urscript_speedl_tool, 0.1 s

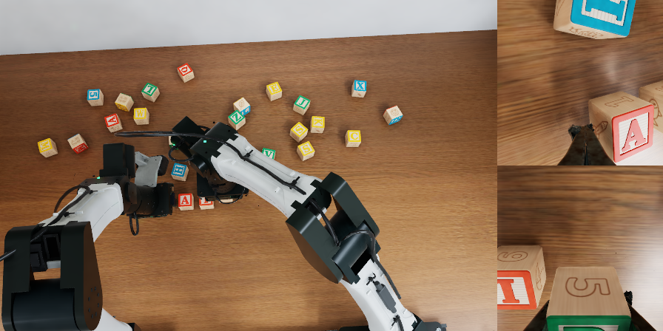R -64 870 280, 0 100 0, 100 0 8, 29. L -183 901 268, 41 89 20, 91 -41 -2, 0. Camera 924, -1 93 37, 100 1 0

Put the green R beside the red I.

speedl(in_tool([-0.003, 0.005, 0.065, -0.03, -0.03, 0.01]), a=5) # right
rq_move(208) # right
speedl(in_tool([0.000, 0.000, 0.000, 0.00, 0.00, 0.00]), a=5) # left
rq_move(255) # left
